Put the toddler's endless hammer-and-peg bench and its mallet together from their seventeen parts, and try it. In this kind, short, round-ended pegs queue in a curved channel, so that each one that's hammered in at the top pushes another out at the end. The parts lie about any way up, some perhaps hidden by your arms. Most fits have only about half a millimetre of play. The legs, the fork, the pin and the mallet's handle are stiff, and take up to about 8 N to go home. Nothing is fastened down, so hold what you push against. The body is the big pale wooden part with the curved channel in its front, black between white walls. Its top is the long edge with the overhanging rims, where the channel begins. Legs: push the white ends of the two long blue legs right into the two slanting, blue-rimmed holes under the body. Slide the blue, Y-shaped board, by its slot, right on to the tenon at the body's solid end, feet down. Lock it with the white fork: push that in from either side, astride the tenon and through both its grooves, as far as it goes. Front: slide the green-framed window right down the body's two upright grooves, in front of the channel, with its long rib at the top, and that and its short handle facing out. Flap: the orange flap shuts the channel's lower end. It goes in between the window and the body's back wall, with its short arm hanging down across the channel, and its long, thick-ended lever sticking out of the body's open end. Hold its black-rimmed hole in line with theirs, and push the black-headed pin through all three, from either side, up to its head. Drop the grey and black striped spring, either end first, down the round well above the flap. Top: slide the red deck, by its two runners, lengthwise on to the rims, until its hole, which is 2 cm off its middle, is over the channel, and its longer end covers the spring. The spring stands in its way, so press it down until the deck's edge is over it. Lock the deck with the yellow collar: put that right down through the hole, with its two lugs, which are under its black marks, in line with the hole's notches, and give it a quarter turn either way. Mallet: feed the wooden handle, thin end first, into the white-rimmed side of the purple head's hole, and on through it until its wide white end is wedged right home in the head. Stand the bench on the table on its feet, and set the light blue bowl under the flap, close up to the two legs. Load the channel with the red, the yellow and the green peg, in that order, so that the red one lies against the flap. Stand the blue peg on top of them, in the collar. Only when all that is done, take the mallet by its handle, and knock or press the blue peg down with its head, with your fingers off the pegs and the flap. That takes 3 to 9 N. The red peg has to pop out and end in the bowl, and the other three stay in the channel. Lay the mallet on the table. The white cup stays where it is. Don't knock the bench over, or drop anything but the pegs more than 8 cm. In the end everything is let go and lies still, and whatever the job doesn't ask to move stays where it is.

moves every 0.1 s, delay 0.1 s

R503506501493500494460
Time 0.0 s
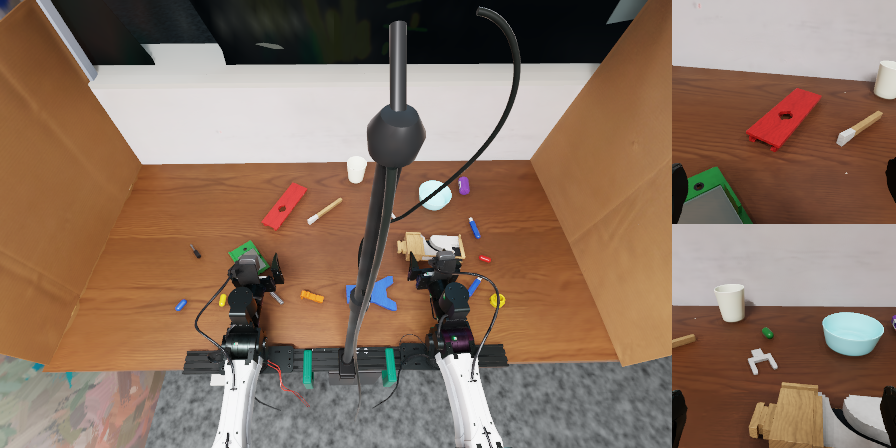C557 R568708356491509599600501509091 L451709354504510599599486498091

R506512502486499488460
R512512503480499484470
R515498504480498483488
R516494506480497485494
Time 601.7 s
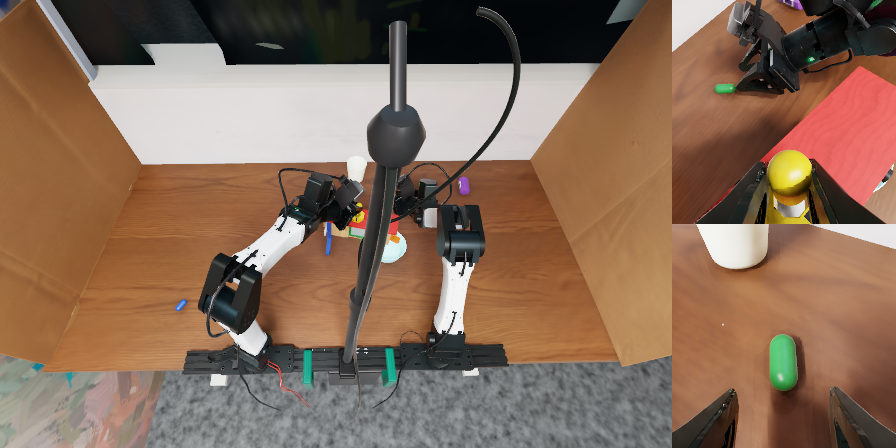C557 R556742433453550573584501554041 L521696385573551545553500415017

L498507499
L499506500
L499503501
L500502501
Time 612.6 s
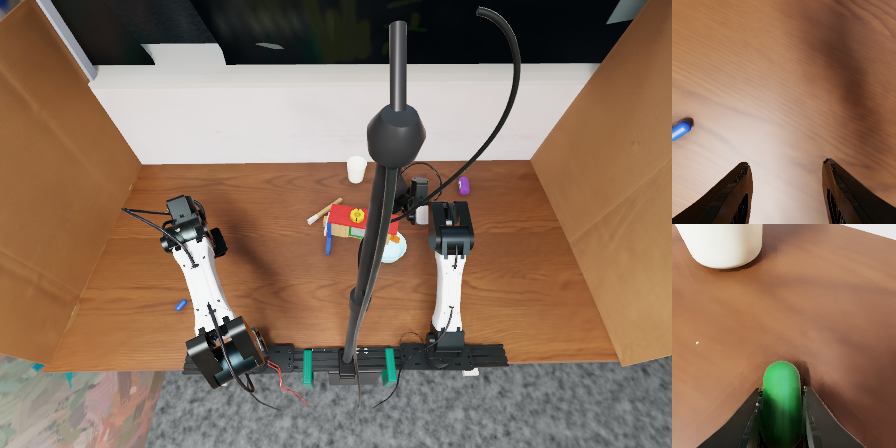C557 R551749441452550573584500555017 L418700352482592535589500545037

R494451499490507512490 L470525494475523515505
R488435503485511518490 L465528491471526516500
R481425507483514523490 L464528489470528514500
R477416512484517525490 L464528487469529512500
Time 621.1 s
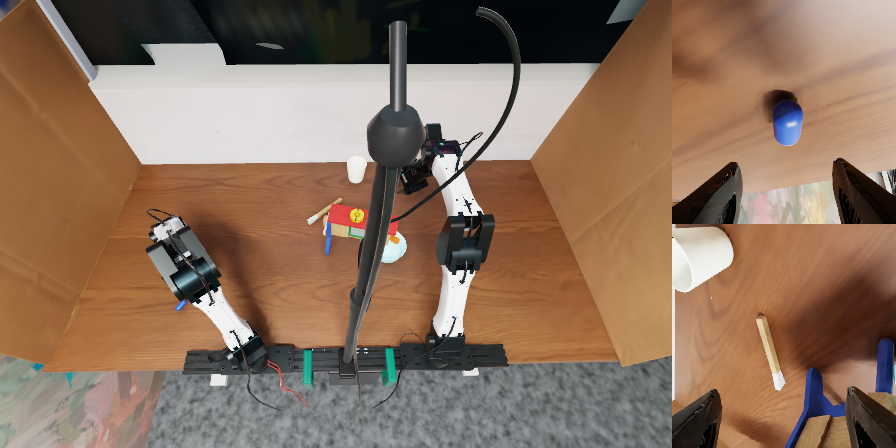C557 R555706418461584537547553430057 L386740336476587456586498449041

R568542532520476472500
R570542529519476470500
R572541522517477468500
R573541519515478467500
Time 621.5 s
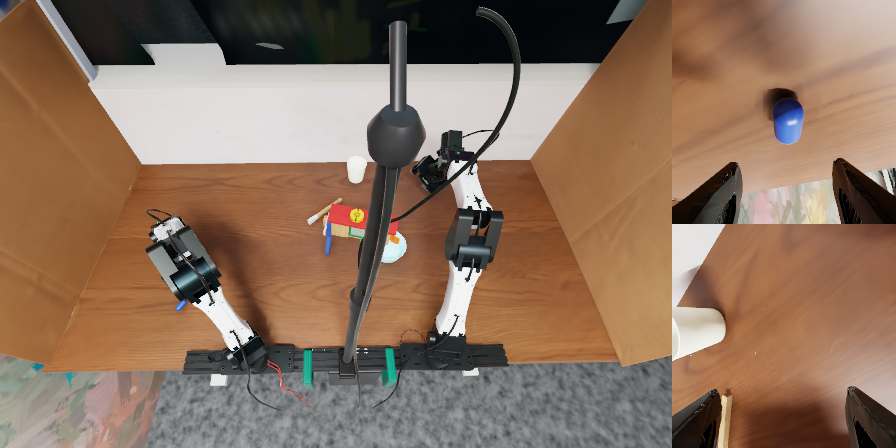C557 R578715430476581554573552455057 L386740335475586456586499449041

R575540513512479465500
R576540509510480464500
R576541504507481464500
R575541500505483464500
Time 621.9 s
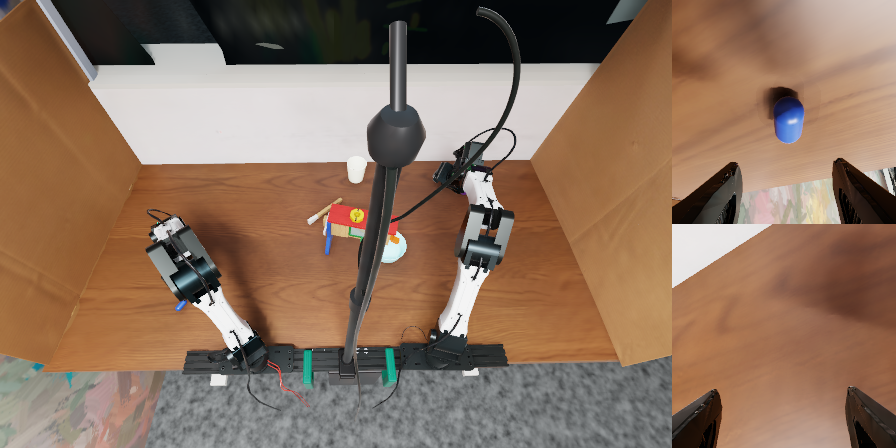C557 R603723435493575566592530475057 L386740335475586456586498449041

R569541497502487468500
R562541495500490472500
R542542502499494483500
R525544509498497492500
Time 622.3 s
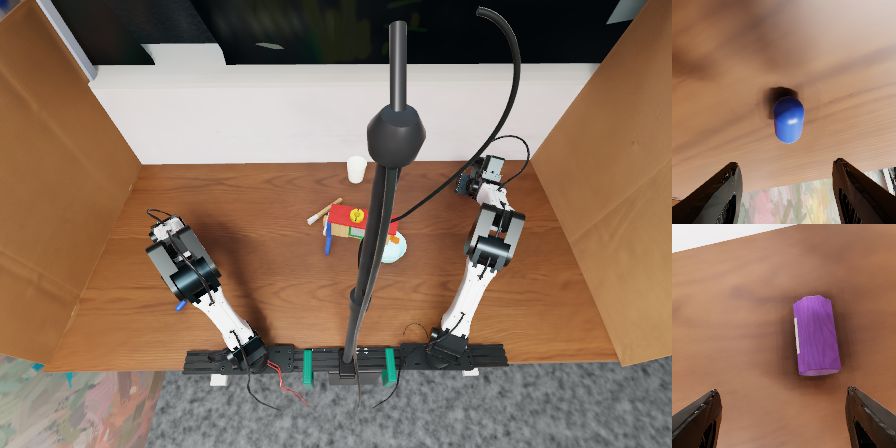C557 R625731436510569571599503483057 L386740335475586456586498449041

R509535508497498497500
R503520507
R504502508
R503497509502498498500
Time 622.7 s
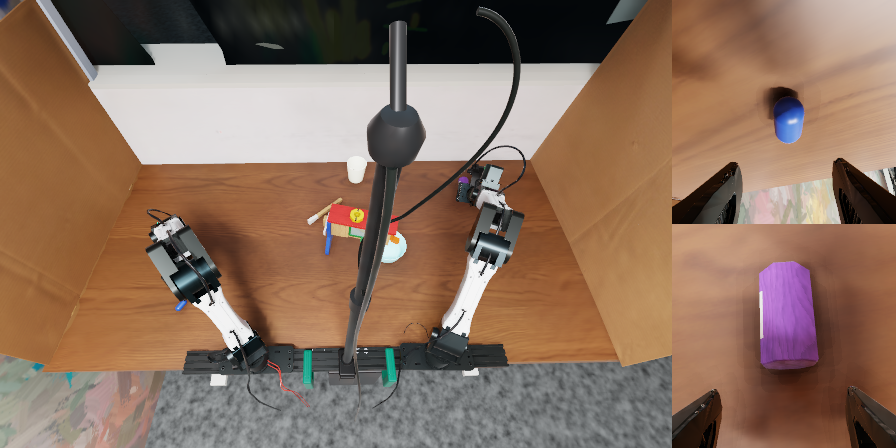C557 R626740435509572569599502484057 L386740335475586456586498449041

R503497509502498498500
R503499507
R501502504
R500503501
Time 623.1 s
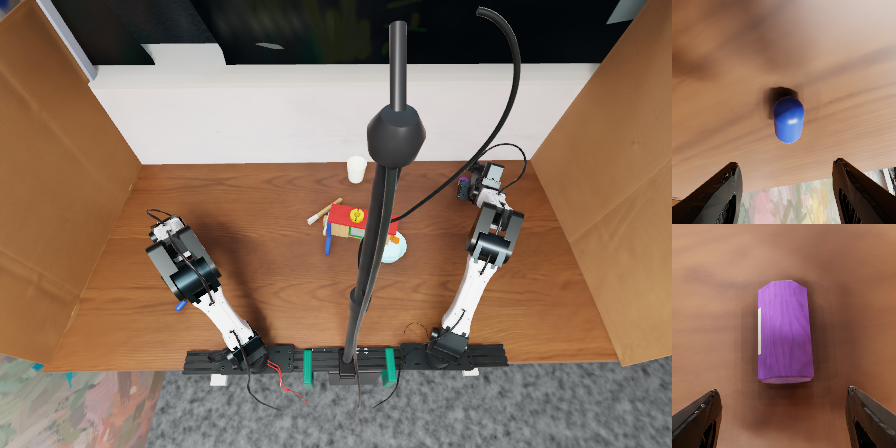C557 R627739437510571570599501485057 L386740335475586456586498449041

hold
hold
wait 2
L498508497
L497517494500501501500
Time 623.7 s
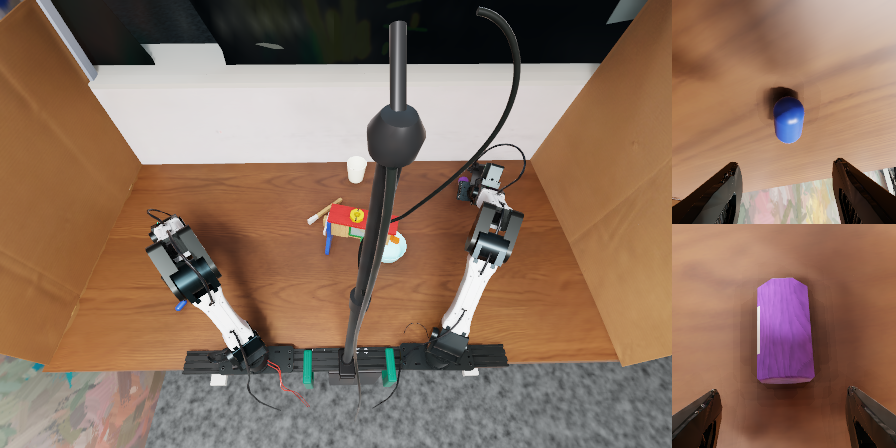C557 R627740437510571570599501485057 L386741336474586457586500449041

L496521491
L497522489
L497521490497501499500
L498520490497501498500
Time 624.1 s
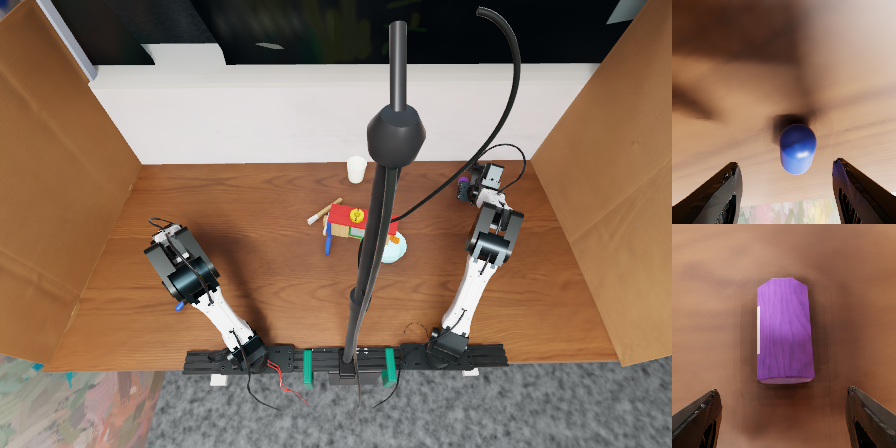C557 R627740437510571570599501485057 L384747333473587458586502449041

L499514493497501498500
L500507495497501498500
L500504498
L500503498
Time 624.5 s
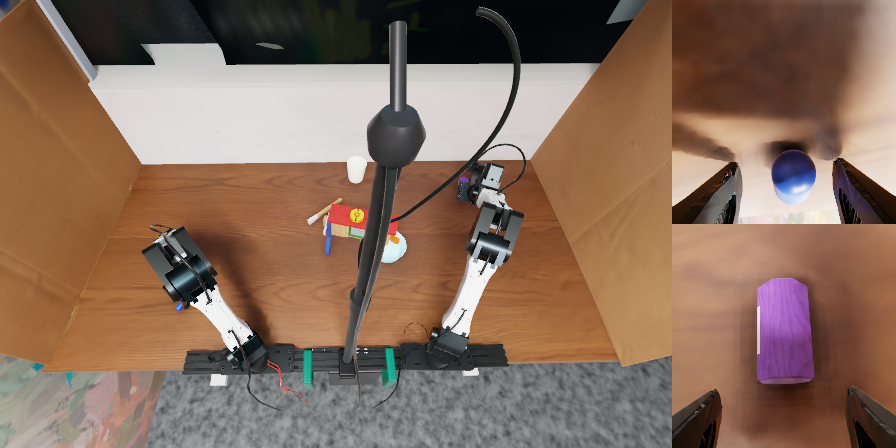C557 R627740437510571570599501485057 L384750332474587457586500448041

L500503498
L500503499
L500503499
L500503500
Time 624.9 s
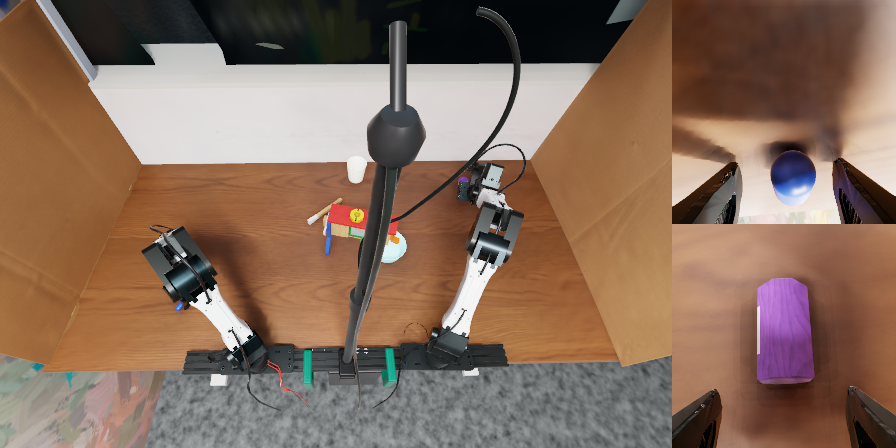C557 R627740437510571570599501485057 L384750331473586456585500448041

L501503501
L501503501
L501503502501500499466
L502502502501500499466
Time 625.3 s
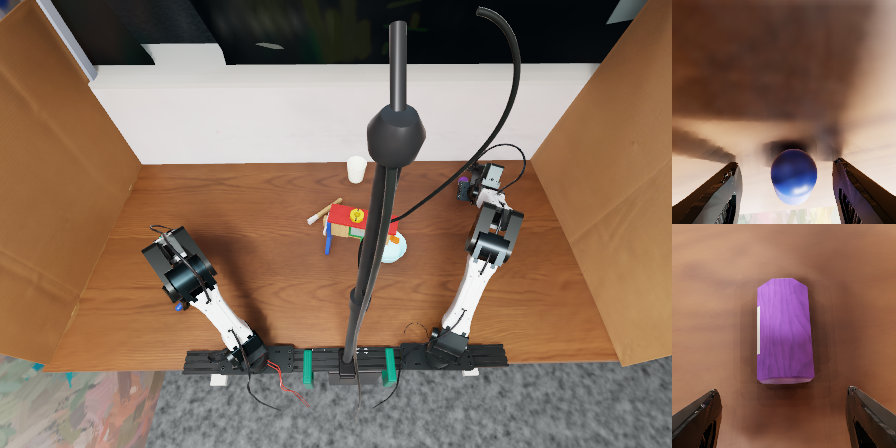C557 R627740437510571570599501485057 L383750331473585455585499447023

L502502502502499499484
L502502502502499499490
L502502502502499499490
L502502502502500499490
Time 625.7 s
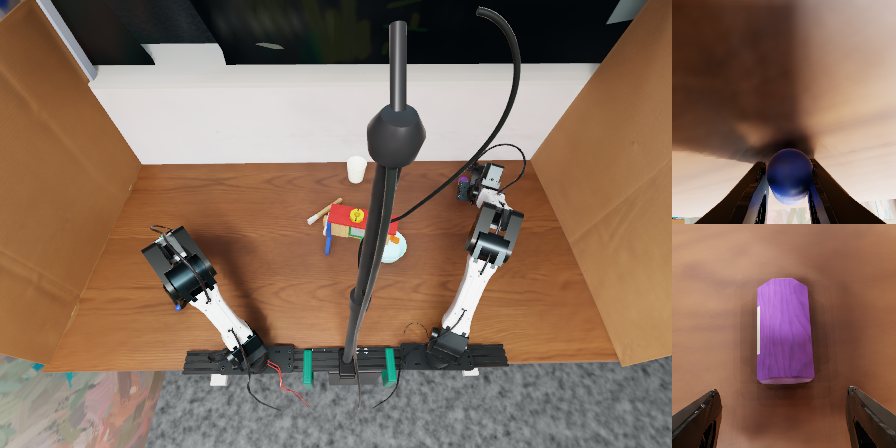C557 R627740438510571570599501485057 L383750331473585455585499447018

L502502502
L502502502
L502502502
L502502502
L502502502
L502502502
L502502502
L502502502
L502502502
L502502502
L502502502
L502502502
L502502502
L502487503502498500490
L503472503503497500490
L509465526511496503490
L511459548520496510490
L518458570528498513490
L527459577531499512490
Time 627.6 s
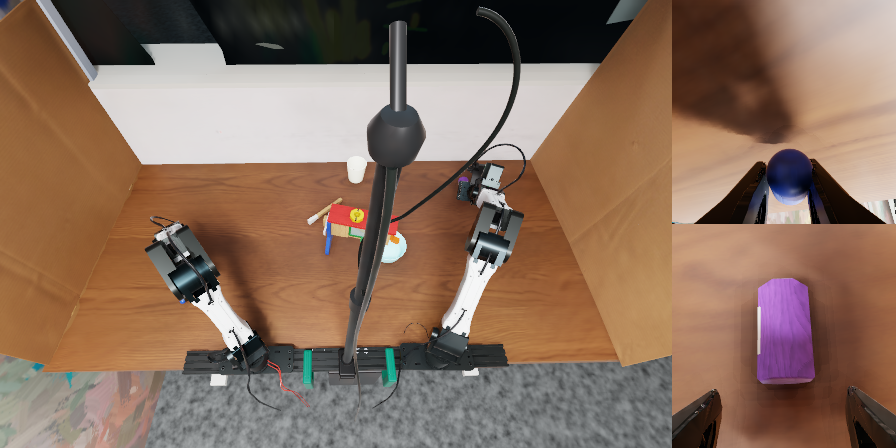C557 R627740438510571570599501485057 L389745341474590465586505449017

L535462577532499509490
L540463574532499506490
L546460569531499502490
L550458566531500500490
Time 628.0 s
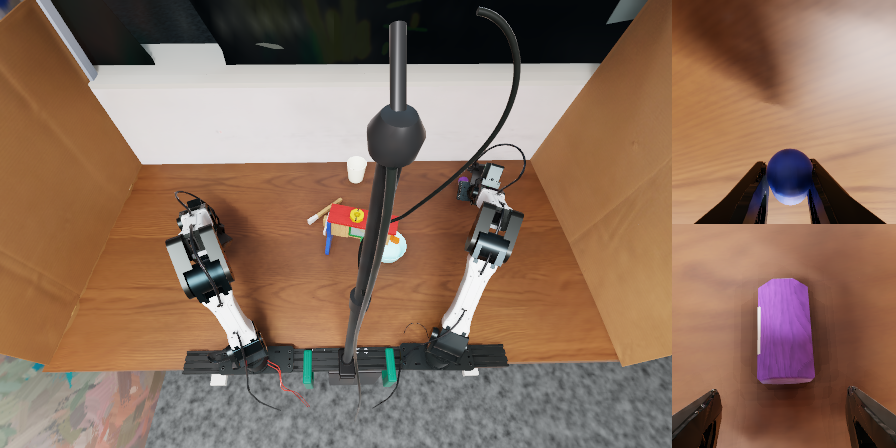C557 R627740438510571570599501485057 L402740365469595493583523449017

L555455561531500497490
L559452557530501495490
L564450551529501492490
L567448547529501491490
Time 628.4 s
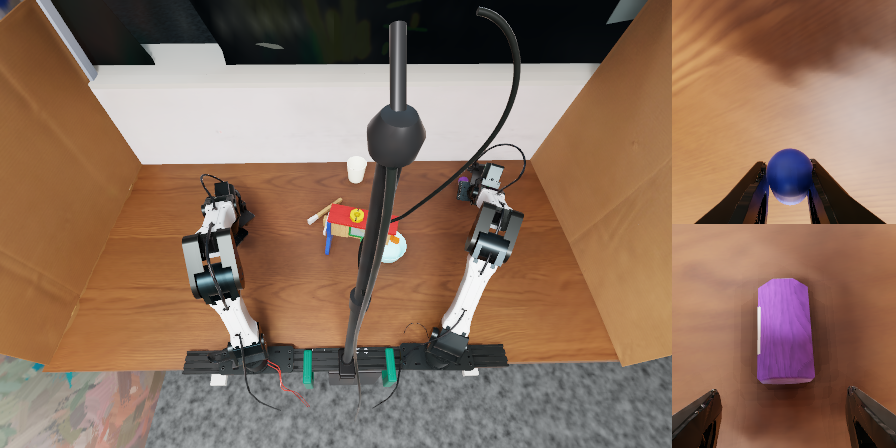C557 R627740438510571570599501485057 L422733383475595520582531452017

L570446540527502488490
L571444535526502487490
L573441528524503485490
L575439523523504483490
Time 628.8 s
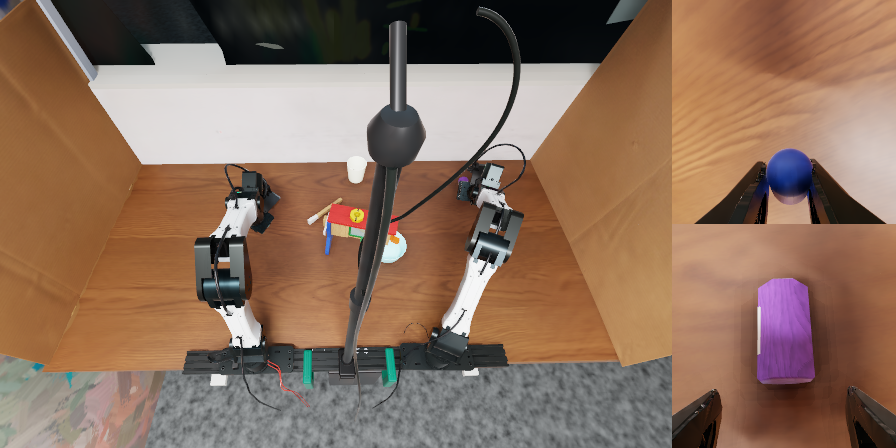C557 R627740438510571570599501485057 L446724395490590542583531453017

L576438516522504481490
L577437511521505480490
L578437503518506479490
L578436497517507478490
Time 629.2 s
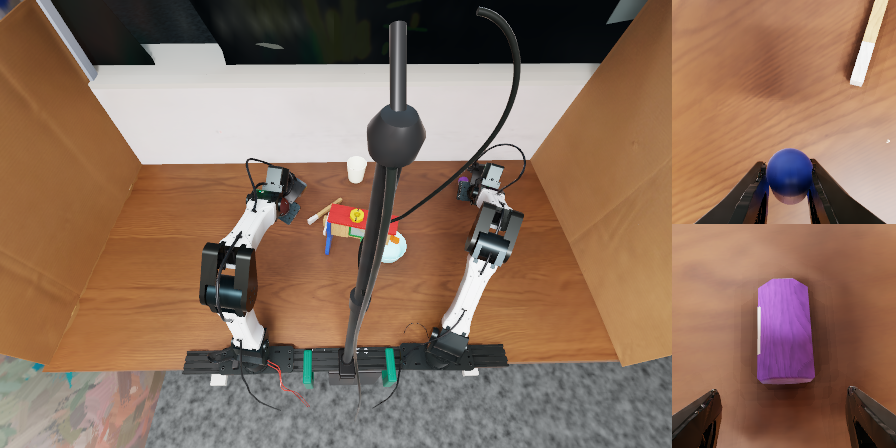C557 R627740438510571570599501485057 L471714399511582556583523450017

L577436490515507477490
L576436484514508476490
L575439477512509475490
L573443471510510475490
